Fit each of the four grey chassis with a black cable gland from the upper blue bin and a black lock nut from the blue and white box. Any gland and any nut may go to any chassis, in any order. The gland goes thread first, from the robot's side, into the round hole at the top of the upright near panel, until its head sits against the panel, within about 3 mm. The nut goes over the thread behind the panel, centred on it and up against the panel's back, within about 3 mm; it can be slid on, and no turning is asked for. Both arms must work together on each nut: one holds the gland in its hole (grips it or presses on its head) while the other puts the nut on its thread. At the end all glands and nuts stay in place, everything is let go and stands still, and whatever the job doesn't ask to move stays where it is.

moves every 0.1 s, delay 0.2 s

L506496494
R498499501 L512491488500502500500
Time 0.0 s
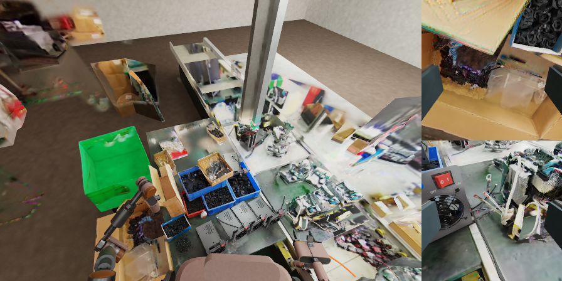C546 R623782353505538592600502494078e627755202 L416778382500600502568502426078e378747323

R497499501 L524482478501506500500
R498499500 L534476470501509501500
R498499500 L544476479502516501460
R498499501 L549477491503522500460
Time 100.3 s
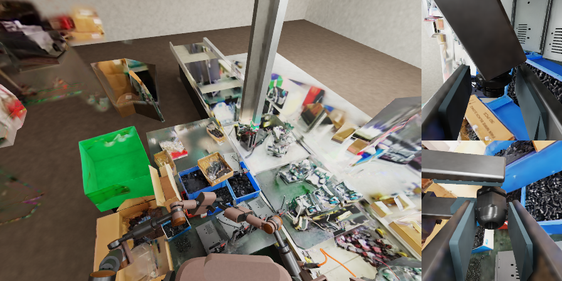C546 R512767383429540558568558544023e609775281 L512766388574557536452582468033e389753323

R542504497500502500490 L477502490494491494500
R555505496 L472513484490484490500
R562506496499502499490 L470526478487479487500
R564506496 L470532475486477485500
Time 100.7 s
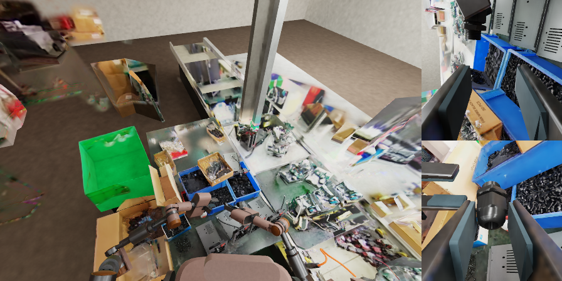C546 R524768381429540558568558544023e618775277 L505766385573555540460582459033e387758314

R564506495500502499490 L470534476485476485500
R564507495 L470532478484475484500
R564507495500502500490 L469528487484476483500e514513430
R565506496499503500490 L468525493484477482500e514506442
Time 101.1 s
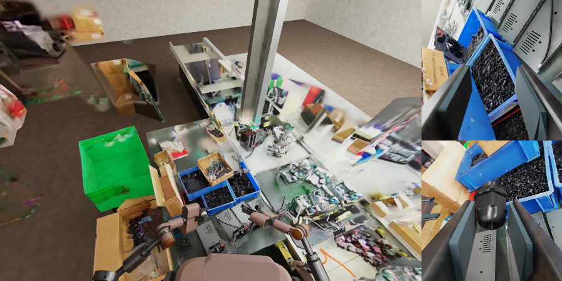C546 R549770378430541559570558542023e637773268 L493778377568551553495575434033e388770284

R564507495499503500490 L467522499485477482500
R564506495 L468522500484476481500
R563508494499502500490 L468522501484476481500
R562509494499503499490 L468522501484477481500e525499467
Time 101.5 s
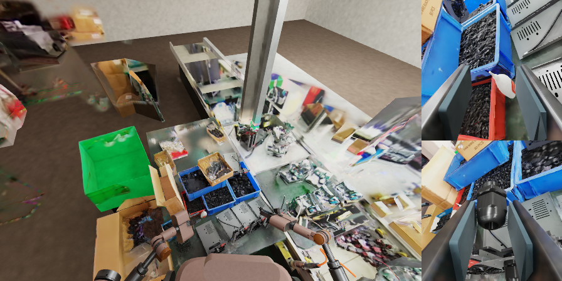C546 R574771375432540561571558541023e654766257 L480787375561548563537553424033e394774260

R550520488 L467523502485479482500e517498476
R540529484 L466524503486481483500
R523537486 L467526505488487485500
R510539490e485506482 L469527506490492488500
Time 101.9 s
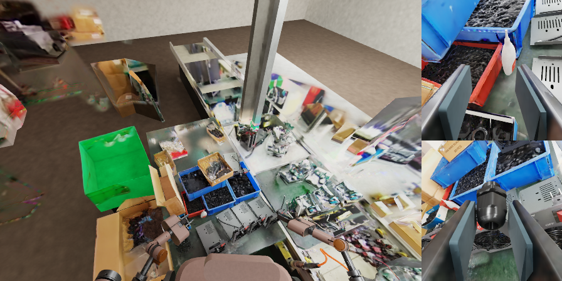C546 R596777371434541563573556540023e663759245 L467796377553549570570521432033e402774247

R501528497e484509492 L477524505494495493500
R498518503 L486519504497497496500
R497508505 L494513502e487498504
R498502504 L498508501e490499504
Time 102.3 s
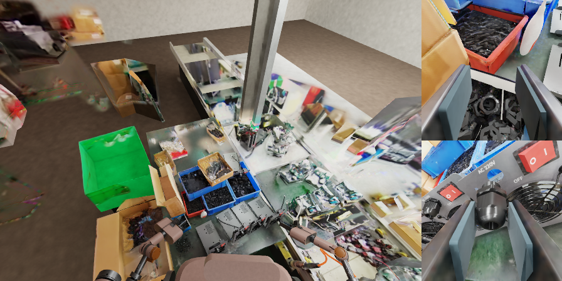C546 R601790368434542563573557538023e660760239 L456806379552550570580502440033e399773246

R498499502 L499503501
hold
hold
hold
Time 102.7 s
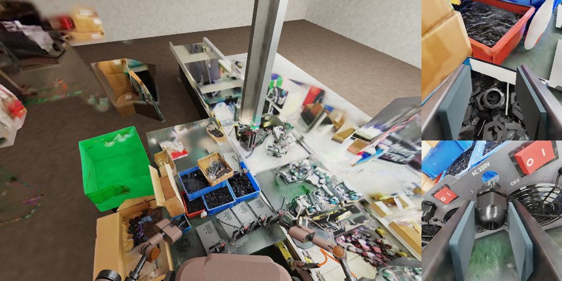C546 R600791369434541563573557538023e659761240 L455809379552550570580500440033e396772247

L504508503
L508516505
L506518503
L501515501
L499511500
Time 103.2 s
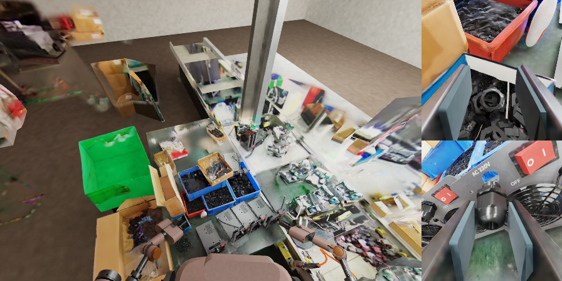C546 R600791369434541563573557538023e659761241 L456813381551550570580500440033e397773248

L500508500
L500504500
hold
hold
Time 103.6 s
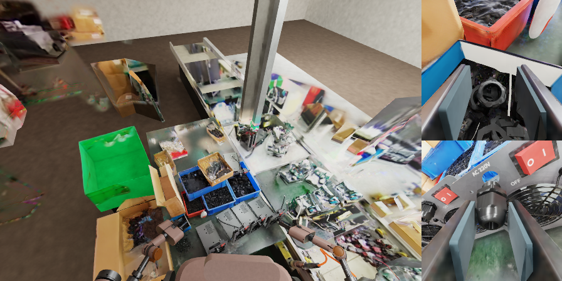C546 R600791369434541563573557538023e659761241 L456817381551550570580500441033e396773249

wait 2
L500501500
L500502500
L500502500
hold
L500502500
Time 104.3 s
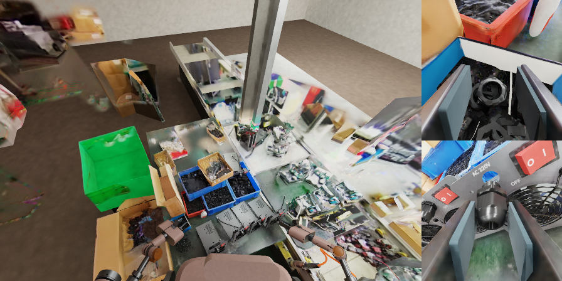C546 R600791369434541563573557538023e659761241 L456818381551550570580500440033e396773249

L500503500
L500503500
L500500500
hold
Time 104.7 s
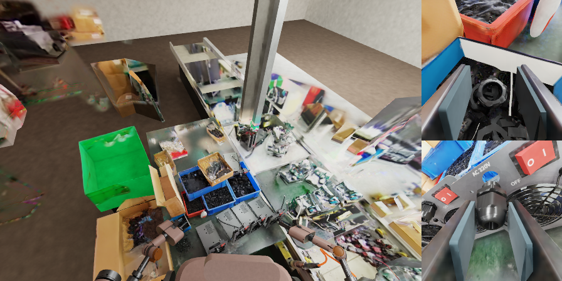C546 R600791369434541563573557538023e659761241 L456818381552549570580500441033e396773249

hold
hold
hold
L500502500500500500483
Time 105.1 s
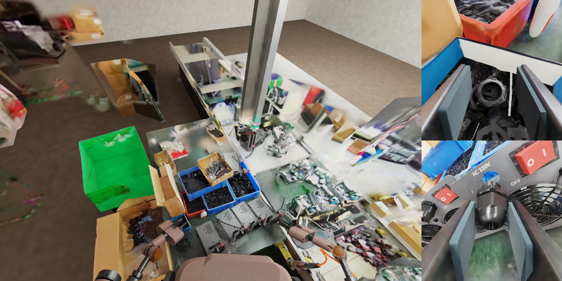C546 R600791369434541563573557538023e659761241 L457818381552550570580500440033e396773249

L500502500500500500483
L500502500500500500493
L500501500500500500494
L500501500500500500494
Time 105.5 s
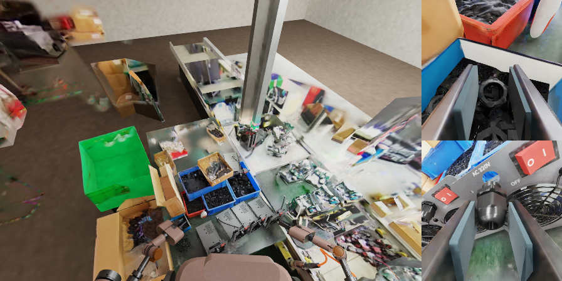C546 R600791369434541563573557538023e659761241 L456818381552549570580500441022e396773249

L500501499500500500504
R498501503 L499495499
R495501506500499501490 L499489500
R494501506 L500480495
R496501506500499500490 L501473489501499501500
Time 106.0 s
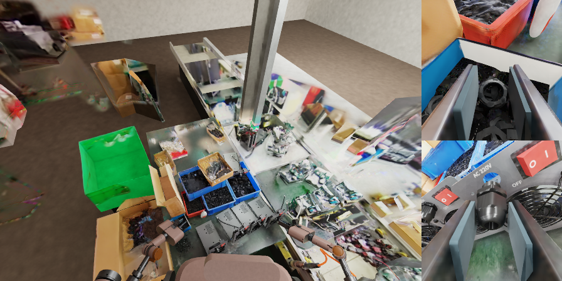C546 R599791370434541563572557538023e658762241 L457818381552550570580500440022e396773248

R498501503 L503480469503499502500
L504489453504499503500
L505498440504499503500
L506501436504499503500
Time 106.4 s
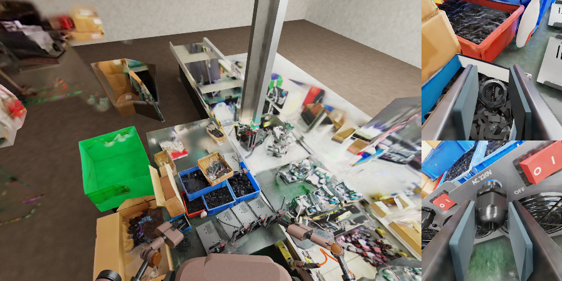C546 R598791372433541562572558539023e658763244 L457809373550549571580504441022e400770239

L505505436502497502500
L503508438501496501500
L497514444498494498500e505463452
L493519448495492495500
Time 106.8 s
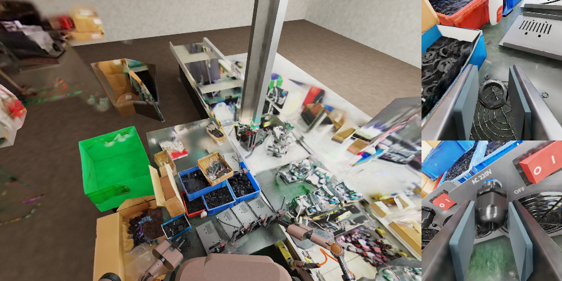C546 R598791372433541562572558539023e658763244 L457810348546547575582511443022e404759214

L492521455495492495500
L492523460495493495500
L494521474497495497500
L496520485498497498500
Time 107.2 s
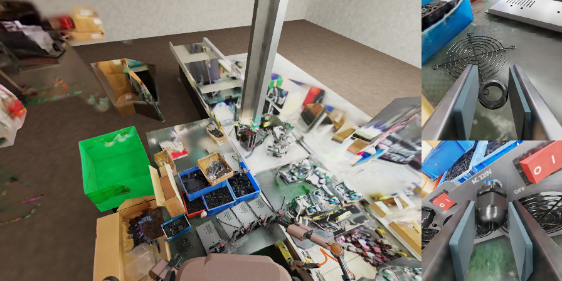C546 R598791372433541562572558539023e658763244 L455817329541548577587503451022e405747199

L498514495
L499510499
L500505501
L499502501
